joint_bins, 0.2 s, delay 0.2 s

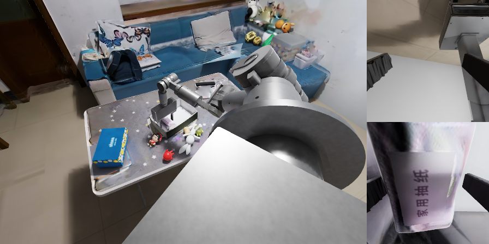R joints 129 -48 -97 -53 30 95 7, 606 -593 42, 0 0 -100, -17 -98 0, 95. L joints 9 77 -138 13 42 119 -16, 542 450 161, -73 0 -68, 0 -100 0, 96. Torso joints 144. Base. Head -52 48. Camera 40 -49 918, 41 -53 -75, -80 -60 -1

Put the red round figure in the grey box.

132 132 130 114 130 146 131 245 128 128 128 128 128 128 128 255 128 128 128 128 128 128
